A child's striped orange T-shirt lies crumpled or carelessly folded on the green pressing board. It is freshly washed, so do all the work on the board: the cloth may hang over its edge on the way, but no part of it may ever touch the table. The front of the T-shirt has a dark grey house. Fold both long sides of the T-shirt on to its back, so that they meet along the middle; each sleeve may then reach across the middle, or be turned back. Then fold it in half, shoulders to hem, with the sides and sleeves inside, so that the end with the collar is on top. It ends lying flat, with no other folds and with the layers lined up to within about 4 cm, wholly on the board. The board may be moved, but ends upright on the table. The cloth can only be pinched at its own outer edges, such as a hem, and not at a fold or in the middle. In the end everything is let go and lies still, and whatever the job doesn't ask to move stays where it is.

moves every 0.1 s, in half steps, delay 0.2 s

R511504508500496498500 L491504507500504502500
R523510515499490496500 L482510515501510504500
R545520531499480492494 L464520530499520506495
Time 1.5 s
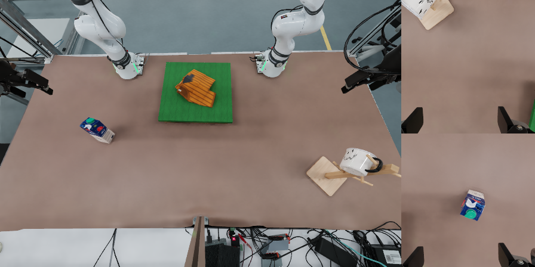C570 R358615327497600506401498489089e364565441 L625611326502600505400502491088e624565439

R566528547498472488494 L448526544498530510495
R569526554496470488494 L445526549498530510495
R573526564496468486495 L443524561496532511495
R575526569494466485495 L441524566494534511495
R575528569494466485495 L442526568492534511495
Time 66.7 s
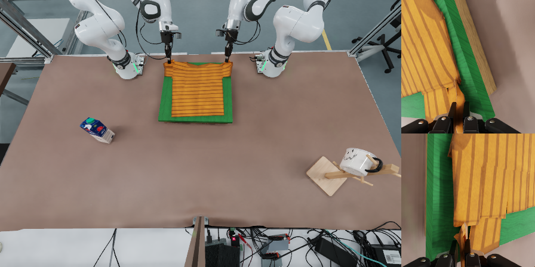C570 R443710456500578437505437422022e347588512 L542710455488577438535562570021e656610522

L489494483494498503500
L487492482494498503500
L487492482494500503500
L487492482494500503500
L489492483492500503500
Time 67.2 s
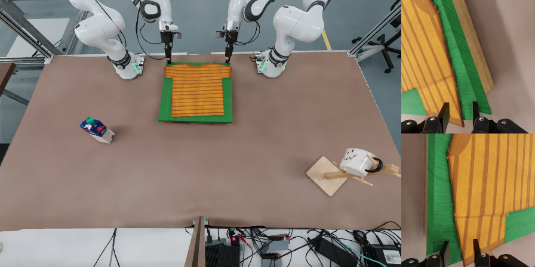C570 R443710456500578437505437422032e348588512 L543711456490577437535562571031e655611523

L492492485494500503500
L493494493
R501486504 L494480503
R501470506 L497466509
R501444518502498500500 L498440512500504498500
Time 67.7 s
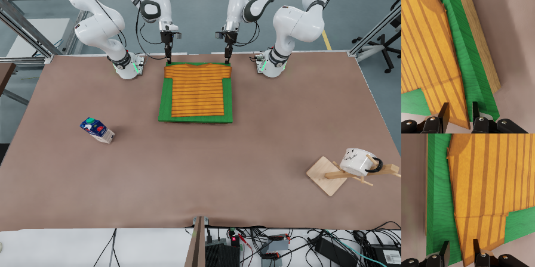C570 R443710456500578437505437422032e346587511 L542710453490576436534564569031e653611524

R499420531506498501500 L501418518505504493500
R500424542517494503500 L491426507512510484500
R506434550527490506500 L483442497521516477500e475452484
R510454551537486506500 L472468478527520467500
R510472553546486507500 L464490465532522461500
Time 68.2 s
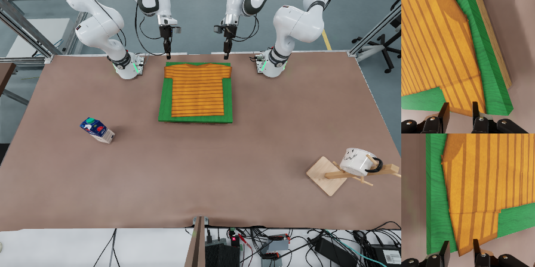C570 R443700460500582443504443418032e341584505 L538698453489577437538562569031e652609523

R507488560554488508500 L458506462538522456500
R502498564558488509500 L452518467544524455500
R502502566560486507500 L452522475550526458500
R502502568560484507500 L452524479553528462500
R504500566555484504500 L468526479552534468500
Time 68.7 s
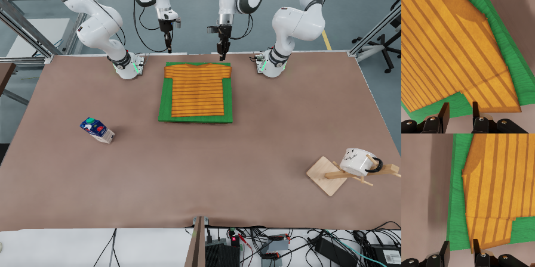C570 R446695467500595468510468406032e339578495 L530694442499584446560544567031e636599521

R508498566553484500500 L480530477551538474500
R509498555540488498500 L498534474547542479500
R507498545530490497500 L510538472544546483500
R505498536520490497500 L517540469543548487500
R505496530514492496500 L525544466541550488500e471410353
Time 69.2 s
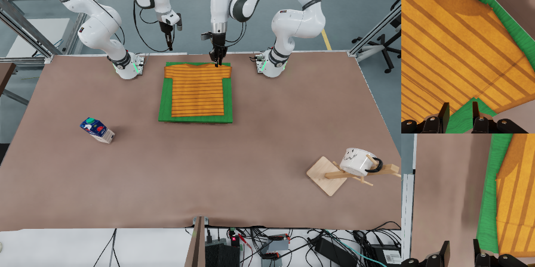C570 R447695474498600494514494401032e343572486 L525695432505593463579519558031e618583507

R504494526510492496500 L529548463541550490500e474416346
R504494524507492495500 L529552465541550492500
R506494523507492495500 L525554468542548494500
R505494519505494495500 L524552474538544494500
R504494510504496497500 L520550485534536495500
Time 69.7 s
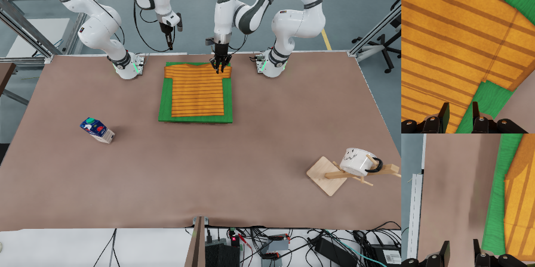C570 R447696476499600498517498401032e343571484 L527697420501597477594507534031e614572490

R500494502 L517546491530532495500
R500496498 L516542496526526496500
R500496498 L514538498522524499500
R500496498 L510534500520520499500
R500496498 L510534502520518499500
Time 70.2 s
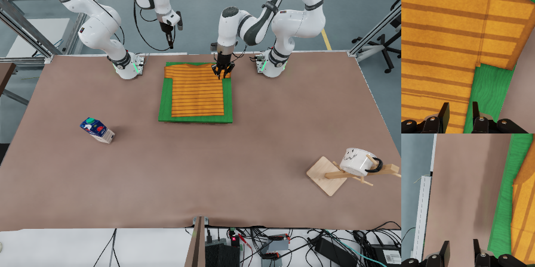C570 R448695478499600500518500402032e343571484 L530700413500599488599502517031e612567476

R500496498 L509532509518514497500
R500496498 L507532507518514499500
R498498498e490508514 L507532507518516499500
R498498498e492508513 L505532507518514499500
R495500497 L504530512516510500500
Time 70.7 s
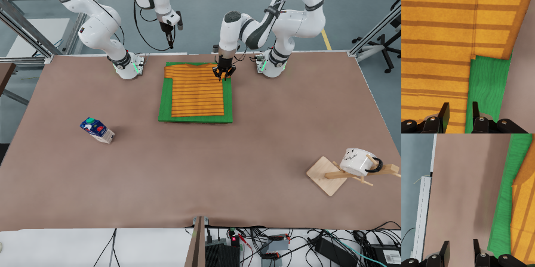C570 R448695478500600500518500402032e343571484 L531701411499600491600502509031e612566472

R497502494 L502530516516506500500
R497502494 L501528518514504498500
R499504494 L503528518514504498500
R499502496 L503528518514504498500
L503526518512504498500
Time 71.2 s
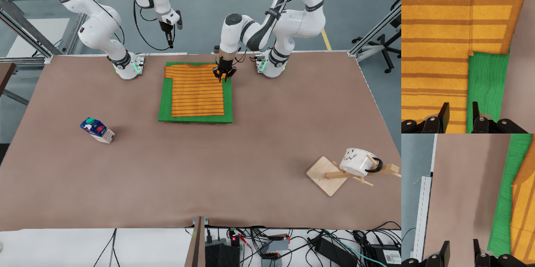C570 R447695478500600500518500402032e342572485 L531701410499600492600502506031e611566469

L502522514510502498500
L500514510508502499500
L499508506
hold
hold
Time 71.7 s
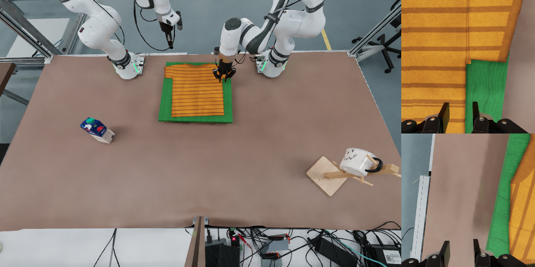C570 R447695477500600500518500402032e342572486 L531705412499600499600501504031e610565464

L502496498
L504496497
L504496497
L504496497
L504496497
L504496497
L504496497
L504496497
L503504508
L504512516496502501500
L505524519
L507532519
L509538517
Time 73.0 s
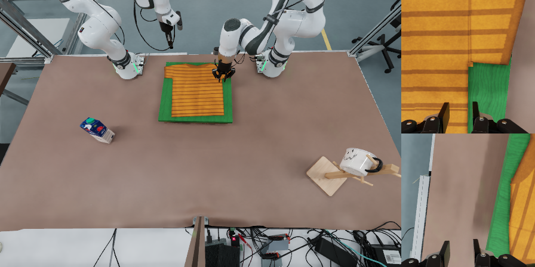C570 R447695477500600500518500402032e342572486 L530705413499600498600501502031e610565463

L506536513502498500500
L504536512
L500536512506496501500
L496538515506496501500
L495536517509496503500
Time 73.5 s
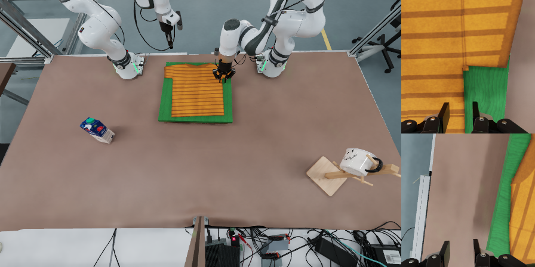C570 R447695478500600500518500402032e342572486 L532709414500600495600500500031e609565462

L495534519509496503500
L495530517509496503500
L495526517509494503500
L495522517509494503500
L495518517507494503500
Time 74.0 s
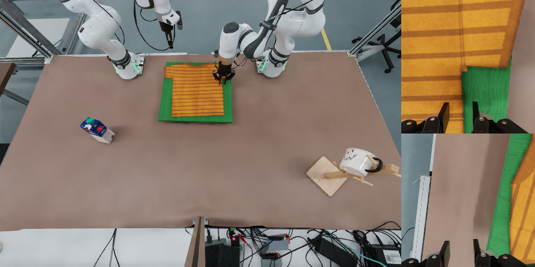C570 R447695478500600500518500402032e342572486 L532712413501600495600499500031e607565458

L495516517507496503500
L495516517507496503500
L495516517507496503500
L496514515507496503500
L498512512505498503500
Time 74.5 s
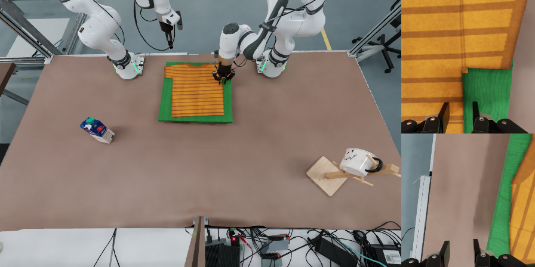C570 R447695478500600500518500402032e342572486 L532713414500600496600500501031e607565456

L499506506
L499504506502500500491
L501504508502500500491
L501504508502500500492
L507506507
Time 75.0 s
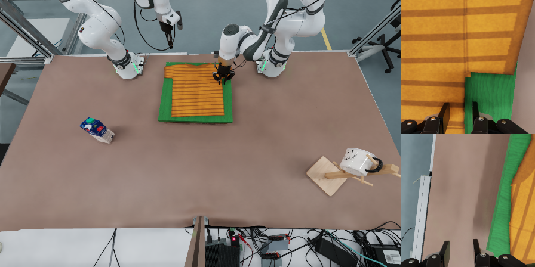C570 R447695478500600500518500402032e342572486 L530713415498600497600502502023e607565454

L507506507
L507506505
L507506505
L507506505
L507506507
L507506507
L507506507504500497477
L507506507504500497477
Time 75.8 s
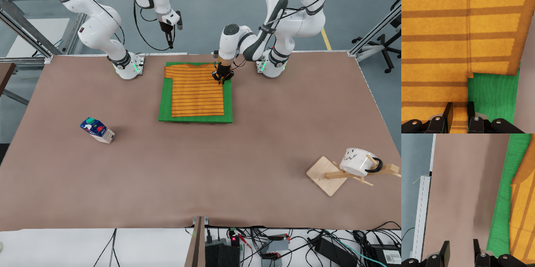C570 R447695478500600500518500402032e342572486 L530713415498600496600502502023e607565454

L507506507504500497478
L511500508504500497483e504500512
L511500508504500497486
L509500509504500497487
L509500509504500497487
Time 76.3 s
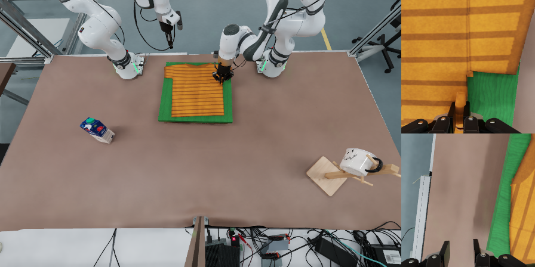C570 R447695478500600500518500402032e342572486 L531713415498600497600502503013e607565454

L509500509
L509500509
L509500509
L509500509
L509500509
L509500509
L511500508
L511500508
L509500509
L509500509
L509500509
L511500508
L511500508
L511500508
L511500508
L511500508
L511500508
L509488509
L509476509
L505446509
L503416508
L500414500495504497490
L485394492490504500490
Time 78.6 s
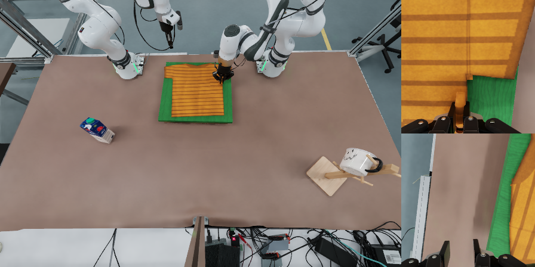C570 R447695478500600500518500402032e342572486 L531712417499600503600501504012e608565456

L472384492490504500490
L471392496492504501490
L459392498494504501490
L448392502496504503490
L450404506
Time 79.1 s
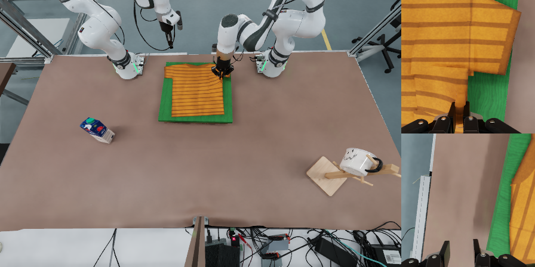C570 R447695478500600500518500402032e342572486 L528699415501600500600499504012e611565466

L436412504498502500490
Re498506510 L428420503
Re498506510 L436432502495502497490
L421452502498502488490
L412472504501502482490e458504334
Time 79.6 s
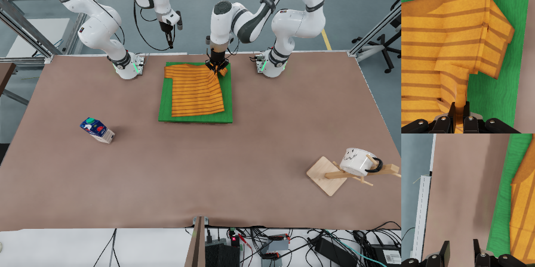C570 R447695478499600500518500402032e342572486 L518687415501600498600499503012e610566465

R501502496 L416482505505500483490
R501500494 L411498512515500481490
R503500493 L431512511518498483490
R503498493 L427528511516498471490e421580275
R501498496 L431544513512498462490e391610302
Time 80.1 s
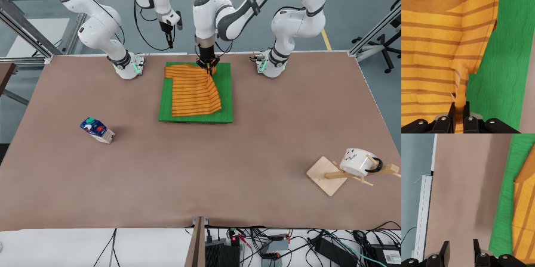C570 R447695478499600500518500402032e342572486 L507686413513599494599487503012e603569444

R499498496 L431556513509498454490
R500498498 L435572514511498452490
L443582513509498450490
L455564509506500459490
Re495506509 L462544506503500469490
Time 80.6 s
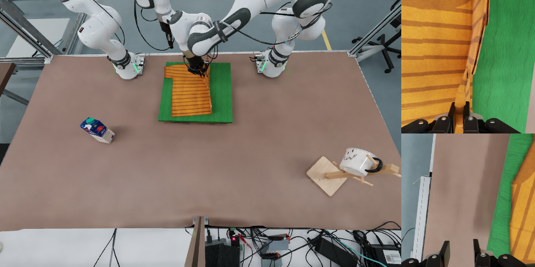C570 R448695478500600500518500402032e342573487 L499698414538593498593462503012e586585417

Re495506509 L470524505502500484490
L478504501499500492490
L484492498498502498520
L488488498498502500520
L490488502498502500520
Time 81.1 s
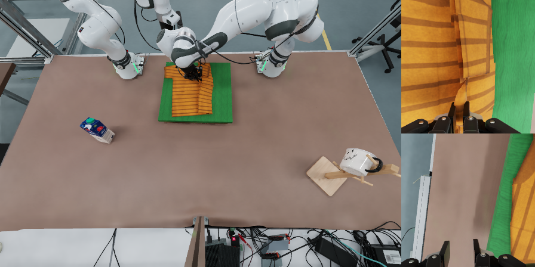C570 R447695478500600500518500402032e342573488 L496705415550587501587450503012e573599412

L490486504498502500510
L491482505
L492482503
L498484500
L504488497
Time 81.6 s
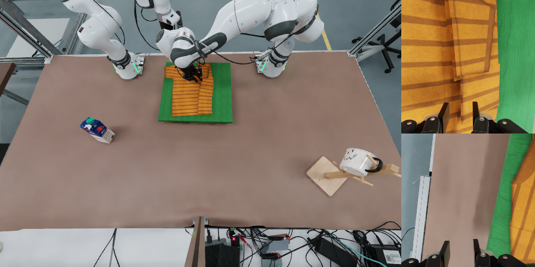C570 R447695478500600500518500402032e342573488 L494705415549587500587451503031e572600413

L507490495
L508494497
L506494497
L500480500
L494464501
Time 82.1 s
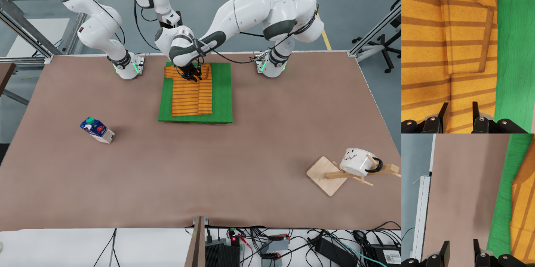C570 R447695478500600500518500402032e342573488 L494704415550587500587450503031e571600414

L492438503498498502500
L491418509499496506500
L513426520494488515500
L539440528491478522500
L568466534488468528500
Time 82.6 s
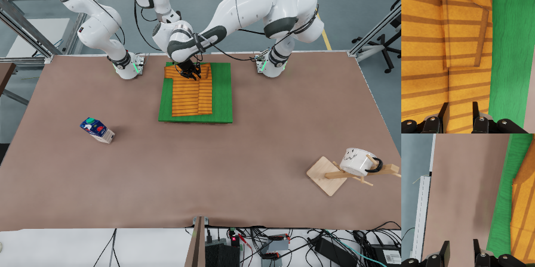C570 R447695478500600500518500402032e342573488 L492696414548588498588452505031e575595416

L596490534487462532500
L614504531485458535500
L624508527483456535500
L627508525483456533500
L627506521481454531500
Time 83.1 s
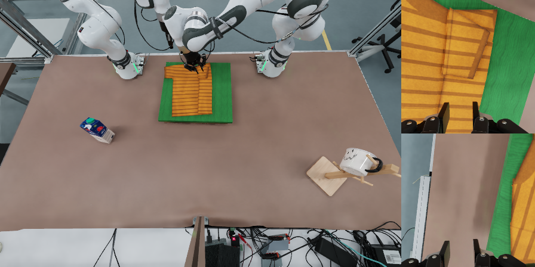C570 R447695478500600500518500402032e342573489 L500691421528596503592472526031e590579425

R500500498e495506509 L614508519478452528500
Re495506509 L603508514473452524500
R501498482500488498500 L578506518470450517500
R503496467500478498500 L553502530472448512500
R504494449500466498500 L531500544477444512500
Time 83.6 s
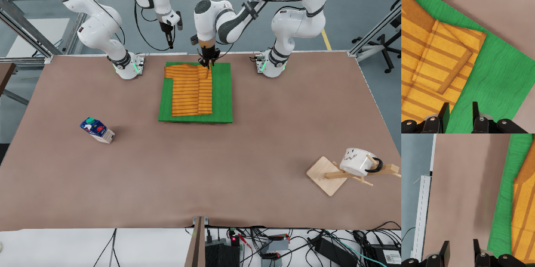C570 R447695477500600500520500402032e342573489 L516692431512599506584487553031e607566455

R503494431500458500500 L517502558485442510500
R503494417498452500500 L512506563489440510500
R502496411498448500500 L512508563489440510500
R503500413498446500500 L512510563489440510500
R503504415498444502500 L511508561490440512500
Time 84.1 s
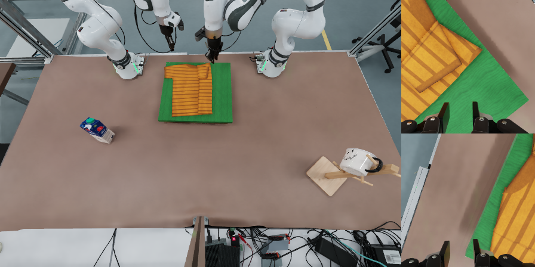C570 R449693467501600501545500410032e343573488 L519691443507600502562494578031e614567476

R505508416498444502500 L513508561490440512500
R508512418498444502500 L513506559490440512500
R510518418500446502500 L513506557489440510500
R509522416501446504500 L513506557489440510500
R509534412501444504500 L513506557491440509500
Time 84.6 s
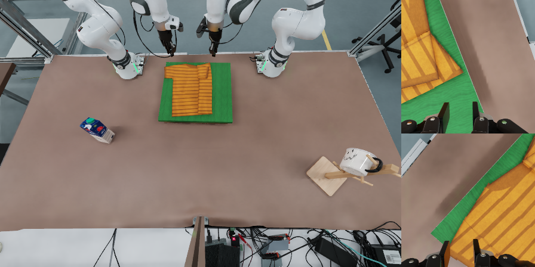C570 R449690452502600499573498432032e346571484 L520692459503600502531497595031e620570486

R510542409501444504500 L513506557492440511500
R512552409501444504500 L514506554492440511500
R512558409501444504500 L514506554493440509500
R513560411503446506500 L513506543493448509500
R514556419503450506500 L511504529493458507500
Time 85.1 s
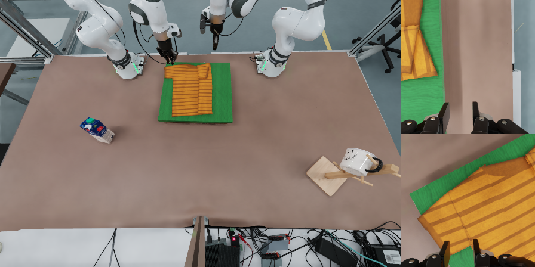C570 R449693435502600499592497461032e353567477 L521693473498600502497498600031e626574494

R516548435503460506500 L510504513493468507500
R518542445503466504500 L508504499495478505500
R519538455503472504500 L507504491497484505500
R516536459501474504500 L506504487496488503500
R515534463501478504500 L506504487496490503500
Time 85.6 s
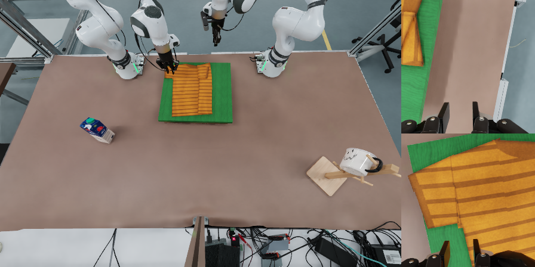C570 R450699423502600500599498485032e362564468 L521693479496600500481499598031e630577499

R511534468500482502500 L506504487496490503500
R510532474500486502500 L506504487496492503500
R510530476500486502500 L506504487496492503500
R510530476501486504500 L504502489496496503500
R510530474501486504500 L501502494
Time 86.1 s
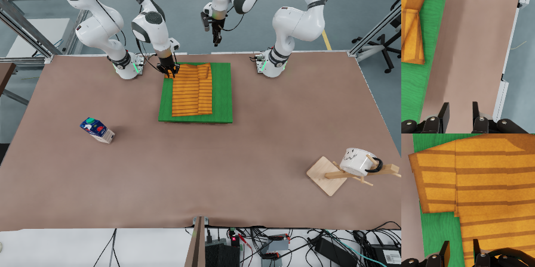C570 R451700418502600500600498495032e366564464 L522694479495600500478499598031e631578501

R510530476501488504500
R509530480500492502500
R508528487
R507526491
R507526493
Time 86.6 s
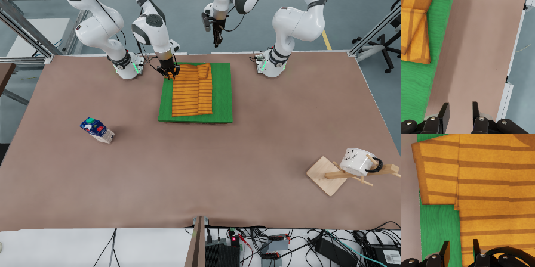C570 R451701416502600500600498500032e368564462 L522694477494600498477501597031e632579503

R507524493
R505524495
R506520499
R505514503
R505506505
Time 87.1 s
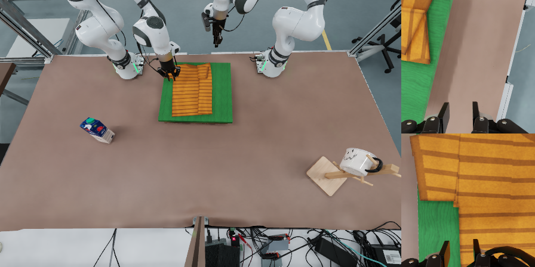C570 R451704414501600500600499502032e369564460 L522694477494600498477501597031e632579503

R503498506
R501494504
R498492502
R496494503
R494494501
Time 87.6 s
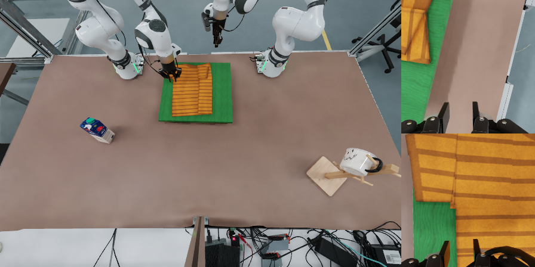C570 R453705415500600501600499503032e372564458 L522694477494600498477501597031e632579503

R494494499
R494494499
R494494499
R494494499
R494496501
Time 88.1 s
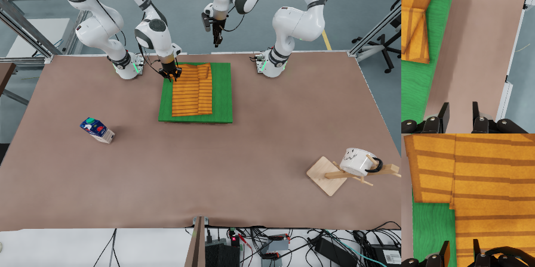C570 R453705415501600500600499502032e371564458 L522694478495600498477500597031e632579503

R492498501 L498496498
R490502504 L498496498
R492502503 L498496498
R494502503
hold
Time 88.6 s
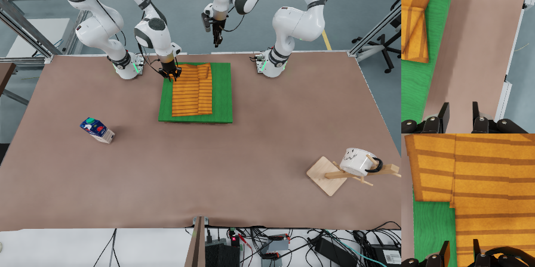C570 R452704415501600500600499502032e371564458 L522694478495600499477500597031e632579502

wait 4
R500510502
R501518504
R501530508
R503538508500502500500
R507544509
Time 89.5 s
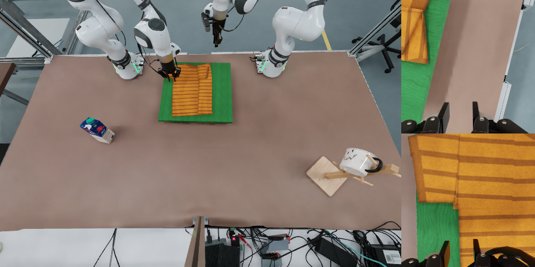C570 R451705415500600500600500502032e371564458 L522694478495600499477500597031e632579502

R509542509
R513540506
R515538504
R514538502
R514538502
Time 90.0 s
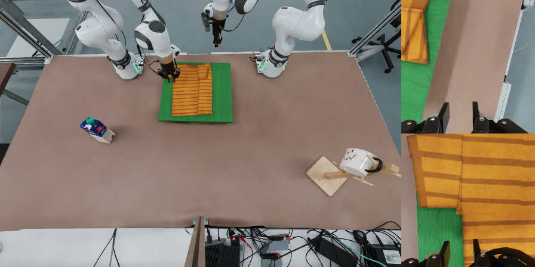C570 R450709416499600499600501501032e372564457 L522694478495600499477500597031e632579502

R512536502
R512536500
R512530500
R512526498
R512522498
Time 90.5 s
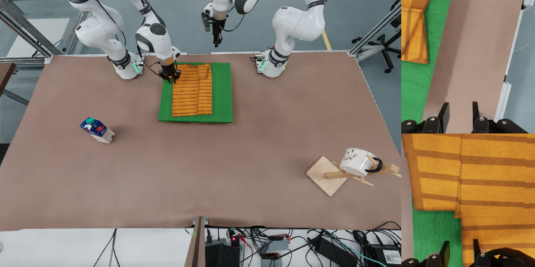C570 R450712417499600499600501501032e375564455 L522694478495600499477500597031e632579502

R512518498
R512518498
R512518498
R512516496
R508514497
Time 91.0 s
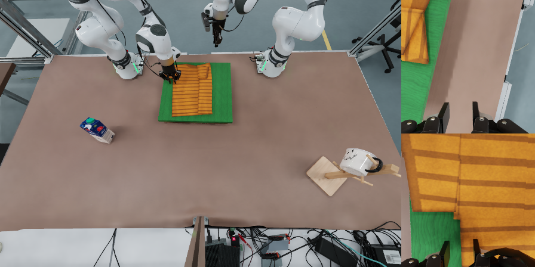C570 R451713417500600499600500501032e376564454 L522694478495600499477500597031e632579502

R508508497
R508506497502502500491
R506506497502502500491
R506506497502502500491
R500506500
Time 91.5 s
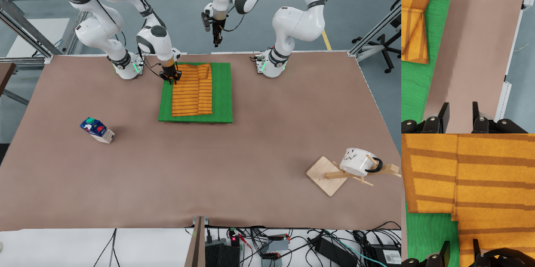C570 R452714417501600499600499501023e377565453 L522694478495600499477500597031e632579502

R500506500
R500506502
R500506502
R500506502
R500506502
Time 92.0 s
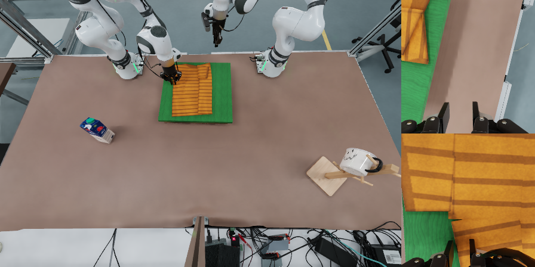C570 R451714416501600499600499500023e377565453 L522694478495600499477500597031e632579502

R500506502
R500506502502500502477
R500506502502500502477
R501506504502500502478
R499504504502500502486
R498504502502500502487
R498504500502500502487
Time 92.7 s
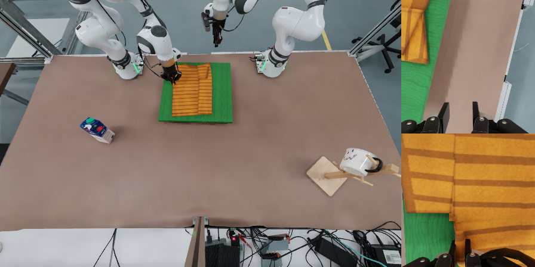C570 R452714416501600499600499501013e377565453 L522694478495600499477500597031e632579502

R498502500502500502487
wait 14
R498502500
R498502500
R498502500
R498492500
R498480500
R502450502
R506420501
R506420501
R516400500
